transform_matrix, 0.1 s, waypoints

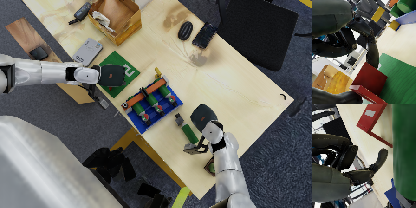R 456 -72 26, 48 -24 -84, 1 96 -27, 85, tips 23 65 130, 0 189 138, -23 94 76, -48 99 82, -69 120 74. L 350 340 29, 40 26 -88, -55 84 0, 35, tips 20 -63 79, 10 -141 140, -18 -102 65, -33 -120 76, -54 -128 64. Camera 180 -41 901, 23 20 -95, 66 -75 0
right matrix: -0.875 0.012 0.485 0.456 -0.121 0.963 -0.242 -0.072 -0.470 -0.270 -0.841 0.026; gripper: 0.085; thumb: 0.023 0.065 0.130; index: 0.000 0.189 0.138; middle: -0.023 0.094 0.076; ring: -0.048 0.099 0.082; little: -0.069 0.120 0.074
left matrix: -0.736 -0.546 0.401 0.350 -0.480 0.838 0.260 0.340 -0.478 -0.001 -0.878 0.029; gripper: 0.035; thumb: 0.020 -0.063 0.079; index: 0.010 -0.141 0.140; middle: -0.018 -0.102 0.065; ring: -0.033 -0.120 0.076; little: -0.054 -0.128 0.064

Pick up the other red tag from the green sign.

right matrix: -0.877 0.016 0.480 0.460 -0.112 0.965 -0.237 -0.066 -0.467 -0.262 -0.845 0.030; gripper: 0.096; thumb: 0.023 0.062 0.130; index: 0.000 0.192 0.137
left matrix: -0.736 -0.542 0.405 0.350 -0.478 0.840 0.256 0.340 -0.479 -0.005 -0.878 0.029; gripper: 0.000; index: 0.010 -0.141 0.139
